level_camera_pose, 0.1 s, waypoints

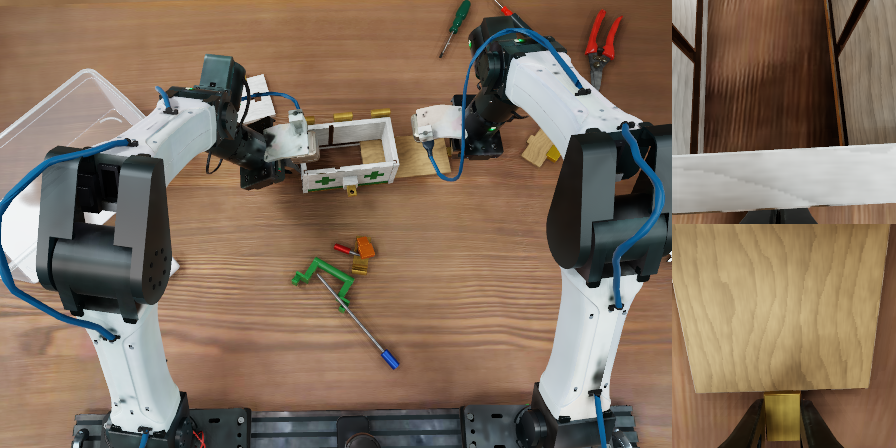R 204 772 380, -14 99 0, -9 -1 100, 17. L -72 767 340, 57 82 4, 8 0 -100, 0. Camera 786, 0 95 31, 100 0 0
R551693345486599500491499600017 L482692335557582504508500400000

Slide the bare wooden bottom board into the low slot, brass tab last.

R551692345484599500492498600014 L482692335557582505508500400000
